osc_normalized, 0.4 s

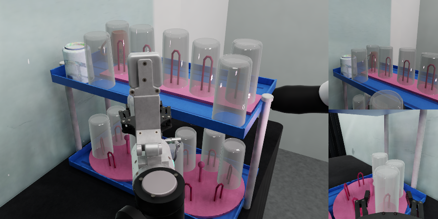R 621 -157 138, 65 76 1, 76 -65 0, 71. L 450 178 356, 61 -79 -1, -79 -61 2, 55. Camera 165 589 631, 44 -75 -49, -86 -50 0

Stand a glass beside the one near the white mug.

[0.000, 0.000, 0.000, 0.000, 0.000, 0.000, -0.99, 0.291, -0.115, 0.440, 0.013, 0.006, 0.027, -0.20]
